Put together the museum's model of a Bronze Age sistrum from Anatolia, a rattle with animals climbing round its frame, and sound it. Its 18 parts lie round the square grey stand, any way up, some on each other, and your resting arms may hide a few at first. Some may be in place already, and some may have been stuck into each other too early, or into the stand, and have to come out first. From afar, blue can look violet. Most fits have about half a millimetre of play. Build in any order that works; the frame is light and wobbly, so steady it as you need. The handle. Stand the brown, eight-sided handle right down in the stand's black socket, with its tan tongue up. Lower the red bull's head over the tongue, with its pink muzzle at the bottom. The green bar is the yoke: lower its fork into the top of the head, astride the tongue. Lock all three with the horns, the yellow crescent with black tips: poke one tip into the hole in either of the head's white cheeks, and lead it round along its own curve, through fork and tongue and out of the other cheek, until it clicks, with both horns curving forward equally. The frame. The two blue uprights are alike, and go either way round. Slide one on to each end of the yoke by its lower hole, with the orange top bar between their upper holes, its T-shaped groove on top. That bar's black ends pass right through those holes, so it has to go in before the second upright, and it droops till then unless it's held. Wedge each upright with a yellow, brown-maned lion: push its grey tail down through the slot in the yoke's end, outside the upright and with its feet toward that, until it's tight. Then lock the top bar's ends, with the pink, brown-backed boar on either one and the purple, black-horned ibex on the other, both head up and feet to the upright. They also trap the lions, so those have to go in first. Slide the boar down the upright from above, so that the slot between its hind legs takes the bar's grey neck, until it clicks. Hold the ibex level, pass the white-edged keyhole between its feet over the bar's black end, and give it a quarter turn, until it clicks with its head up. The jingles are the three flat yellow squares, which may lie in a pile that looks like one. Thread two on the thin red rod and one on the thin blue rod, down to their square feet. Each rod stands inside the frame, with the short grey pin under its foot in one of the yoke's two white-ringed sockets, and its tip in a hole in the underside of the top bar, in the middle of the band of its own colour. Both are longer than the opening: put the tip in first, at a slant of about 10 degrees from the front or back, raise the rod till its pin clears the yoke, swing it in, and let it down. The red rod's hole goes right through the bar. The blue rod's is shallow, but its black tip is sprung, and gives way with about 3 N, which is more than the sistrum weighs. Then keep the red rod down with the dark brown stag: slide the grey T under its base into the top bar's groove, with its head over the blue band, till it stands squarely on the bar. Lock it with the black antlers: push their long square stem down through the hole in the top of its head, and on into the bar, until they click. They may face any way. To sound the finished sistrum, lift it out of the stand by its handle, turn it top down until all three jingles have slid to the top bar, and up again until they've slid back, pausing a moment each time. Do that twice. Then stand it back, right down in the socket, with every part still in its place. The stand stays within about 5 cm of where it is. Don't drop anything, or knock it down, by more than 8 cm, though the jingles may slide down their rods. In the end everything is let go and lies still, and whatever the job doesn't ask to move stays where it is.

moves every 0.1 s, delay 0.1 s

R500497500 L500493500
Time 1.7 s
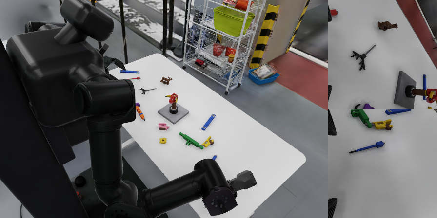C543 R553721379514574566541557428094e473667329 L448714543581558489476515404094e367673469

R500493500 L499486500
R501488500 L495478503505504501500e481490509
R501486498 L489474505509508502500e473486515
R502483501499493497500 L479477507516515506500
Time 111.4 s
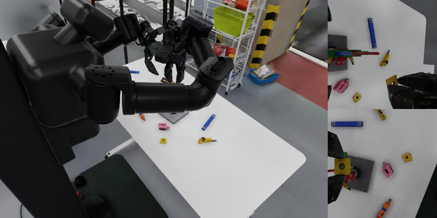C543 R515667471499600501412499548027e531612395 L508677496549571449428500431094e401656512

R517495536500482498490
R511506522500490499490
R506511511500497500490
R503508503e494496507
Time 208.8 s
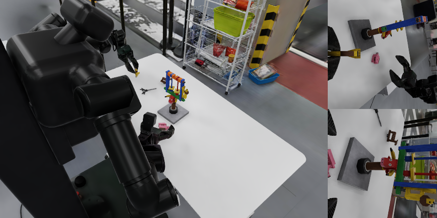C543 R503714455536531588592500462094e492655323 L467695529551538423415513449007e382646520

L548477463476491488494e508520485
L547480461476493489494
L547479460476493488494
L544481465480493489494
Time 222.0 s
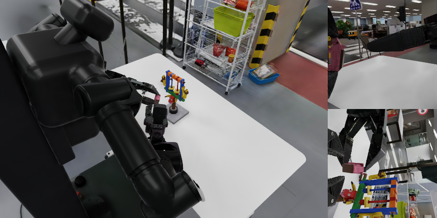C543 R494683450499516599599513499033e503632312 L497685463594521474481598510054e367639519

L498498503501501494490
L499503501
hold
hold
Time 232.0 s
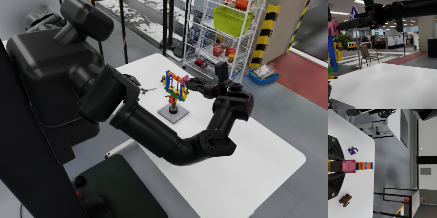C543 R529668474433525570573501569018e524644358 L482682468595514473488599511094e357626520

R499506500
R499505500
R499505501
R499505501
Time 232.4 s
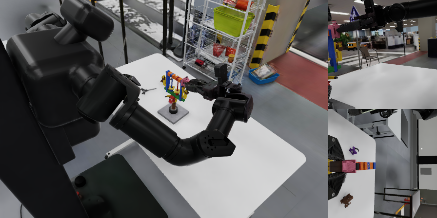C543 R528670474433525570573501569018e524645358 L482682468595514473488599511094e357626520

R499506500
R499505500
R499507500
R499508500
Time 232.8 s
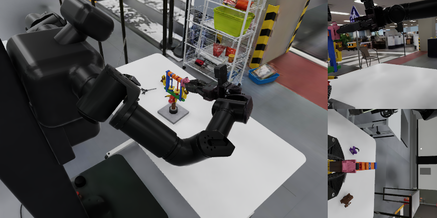C543 R528671475433525570572501569018e524645358 L482682468595514473488599511094e357626520

R499509500
R499506500
R498506500
R498506500
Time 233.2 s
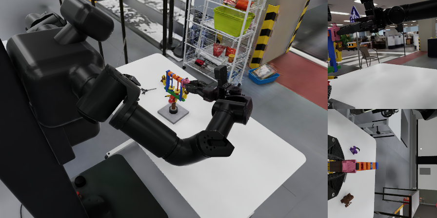C543 R529672475433525570572500569018e523646359 L482682468595514473488599511094e357625520

R498506500
R498506500
R498506500
R499506500
R498506500
R498506500
R498506500
R498506500
R498506500
R498506500
R498506500
R499503500 L498503505501498504460
R500500500 L496506510501497507460
R500501500498500499514 L490511520503494515460
R500501500499500499512 L485516531505491521460
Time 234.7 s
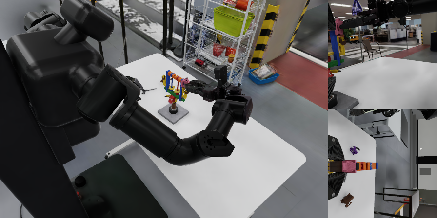C543 R529672475433525570572501569018e523645359 L480685471594524477478597511066e356622520

R500501500500500500510 L483516538505489525468
L481520542506488528478
L482517543507488528489
R500498501 L482518543507488529500
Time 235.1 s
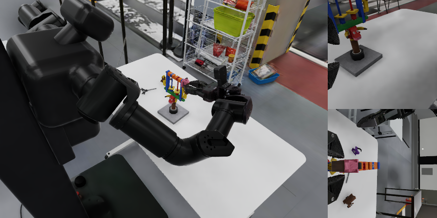C543 R529673474433526570572501569028e524645359 L470696487578562495439578511029e353614521

R504496497 L483517543506488528500
R508495492 L485516543506488527500
R518491483499500499500 L484519545507488528500
R524487478498500498500 L486519546507487528500
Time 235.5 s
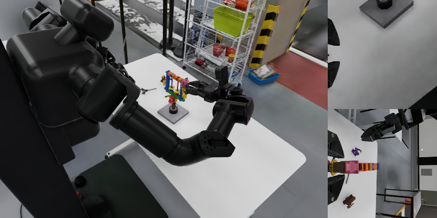C543 R530672472432526569572502570028e524644357 L459706504541590513409541503027e359619523

R524477478492501491511 L488517542506488525500
R519469479486501485511 L491515538506490522500e532533500
R507465490485499481508 L493511528504493516500e523524498
R496472499483499481500 L497509516502495509500
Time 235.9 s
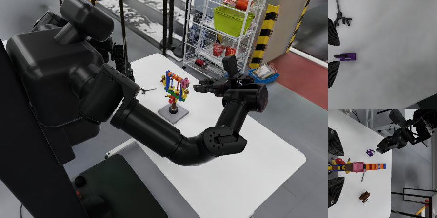C543 R538663463438545564573502568037e529634353 L453714520503597524401506490027e371631525

R479485518482498482500 L499503509501498504500
R470493533484498482500e512485544 L502500503
R459503543485497484500e507491559 L502499502
R458506546487498486500 L502499502
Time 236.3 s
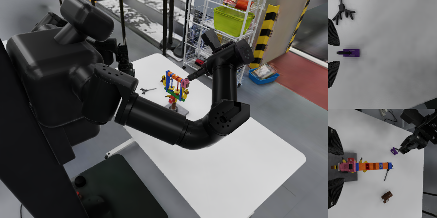C543 R531659472453574548573502568038e534624363 L452715522497597525401500487027e374634524

R464513538490498489500 L501499502
R472519530493498492500 L501499502
R482524520496500496500
R486525514
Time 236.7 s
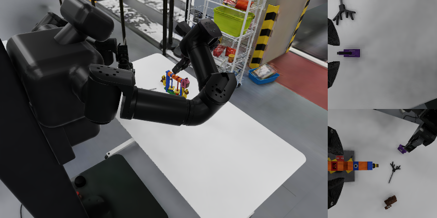C543 R517664487464586537572500570038e533622384 L452715523497597525401500487027e374634524

R492522508 Le504496503
R493518506 Le505495503
R498509503
R499503501 L500501498
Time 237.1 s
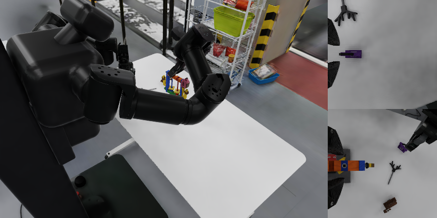C543 R514672490464586536572501570038e531625388 L452715523497597526401501487027e375633525

L500501498
hold
hold
hold
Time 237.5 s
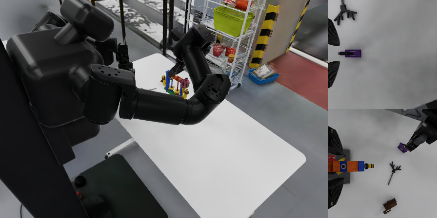C543 R513672490464586536572501570038e531625388 L452715523497597526401500487027e375633525

hold
hold
R500500499 L500507502
L499514504
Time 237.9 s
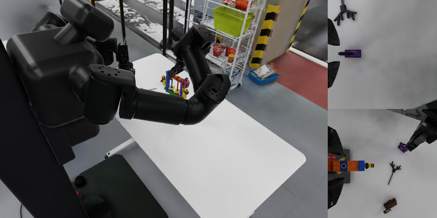C543 R514672490464586536572501569038e531625388 L452715523498597526401501487027e375633525

R500500499500500500461 L497523505
R500500499500500500461 L496528506
R500500499500500500471 L496524505
R500500499500500500483 L496518504
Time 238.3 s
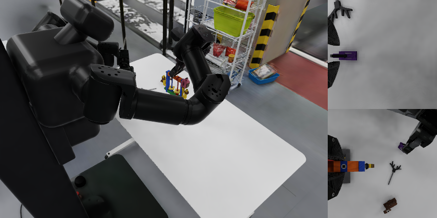C543 R514672490464586536572500570018e531625388 L452723526498597526401501487027e375635524

R500501499500500500483 L498513502
R500501500500500500483 L497510502
L498506501
L498503500
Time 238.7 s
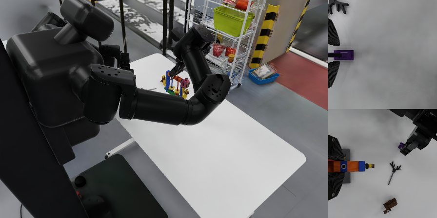C543 R514672490464586536572500570018e531625387 L452728527498597526401501487027e376636524

L498502499500500501474
L498502500500500501474
L499502500500500501483
L499501501500500501494
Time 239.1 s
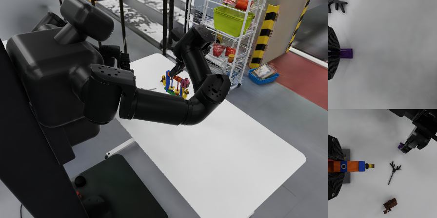C543 R514672490464586536572500570018e531625387 L452728526497597526401501487007e376636524

L499501501500500500494
L499501501500500500494
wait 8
L499494499
L500487497
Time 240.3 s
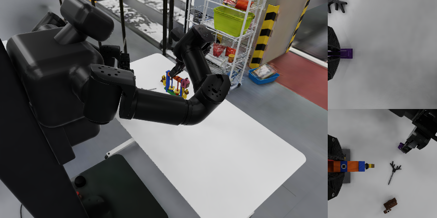C543 R514672490464586536572500570018e531625388 L452728526497597526401500487007e376636524

L502473498498497501494
L505462502495494501494
L510463507488488503494
L512469508482482505494
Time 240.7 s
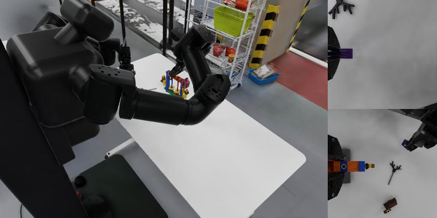C543 R514672490464586536572500570018e531625388 L451719525491598517402494481007e377633525

L516471512480477506494
L516471512477476507494
L519470511474473507494
L520469511473471508494
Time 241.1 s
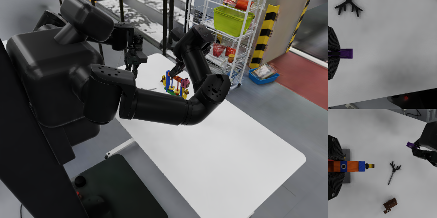C543 R514672490464586536572500570018e531625388 L455708526479595479415472456007e386632528

L524469505471470510494e542483508
L528468501470469510494e546469510
L527470500474471511494
L526474498477474511494
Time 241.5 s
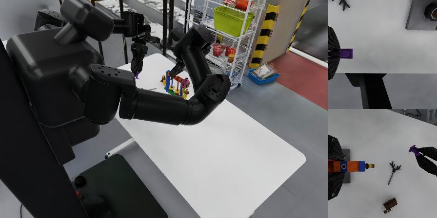C543 R514672490464586536572500570018e531625388 L464695525487572431444438446007e402626530

L525478492479478509494
L522481493482481508494
L520485491485484507494
L516489493488487507494
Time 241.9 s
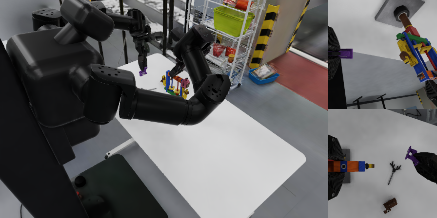C543 R514672490464586536572500570018e531625388 L475686520505545411468416456007e416620529

L519486489486487506494
L520487488486486507494
L527483483481482508494
L534478477476478508494
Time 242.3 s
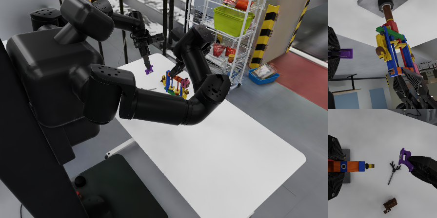C543 R514672490464586536572500570018e531625388 L484679515523526406485406471007e422619527

L534480475478480507494
L531481476480483506494
L523487481488490503494
L515494485495496501494
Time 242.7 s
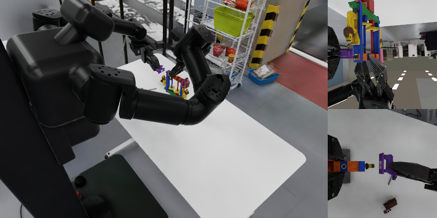C543 R514672490464586536572500570018e531625388 L498673505547503412500400497007e421623526

L508495491
L502497496
L500498500
hold
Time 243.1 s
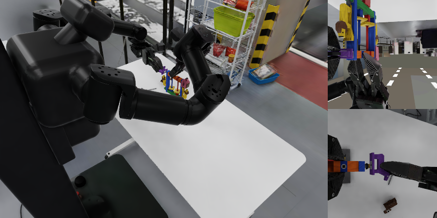C543 R514672490464586536572500570018e531625388 L501671502549501413501400499007e420624526

hold
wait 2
L502499499500501500494
L504499499500502501494
L505499498
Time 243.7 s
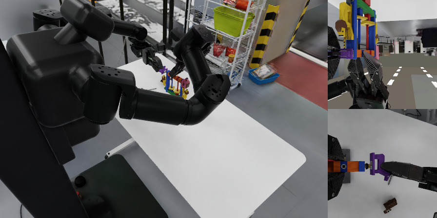C543 R514672490464586536572500570018e531625388 L501671502548500412501400500007e421624526

L504500498
L503500498
L504499497
L504499496
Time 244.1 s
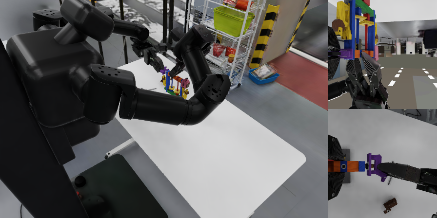C543 R514672490464586536572500570018e531625388 L502671501547501412502400500007e423624525

L505499495
L505499494
L504499495
L502499497
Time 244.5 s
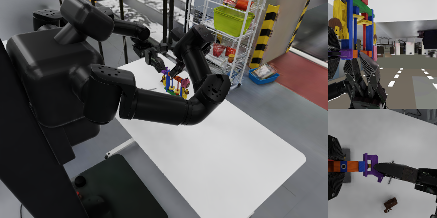C543 R514672490465586537572500569018e531625387 L504671500548502412502400499007e424624524

hold
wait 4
L500499500503500496494
L500499501506499493494
L499499500510500489494
